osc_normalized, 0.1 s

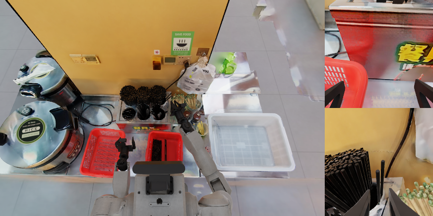R 661 -85 301, 94 35 -4, 32 -89 -33, 24. L 438 251 164, 92 2 -38, 2 -100 1, 89. Camera 62 -15 1444, 44 0 -90, -1 -100 -1

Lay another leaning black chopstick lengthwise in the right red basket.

[0.000, -0.001, 0.010, 0.002, 0.002, -0.003, 0.48, 0.000, 0.000, 0.000, 0.000, 0.000, 0.000, -0.97]
